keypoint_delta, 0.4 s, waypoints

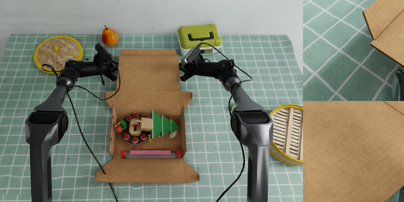R 120 812 606, -66 56 50, 60 0 80, 0. L -142 812 609, 65 56 51, 61 0 -79, 0. Camera 851, 0 88 47, 100 0 0

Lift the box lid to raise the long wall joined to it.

R498500500499500499499500499 L503500499501501498501502498
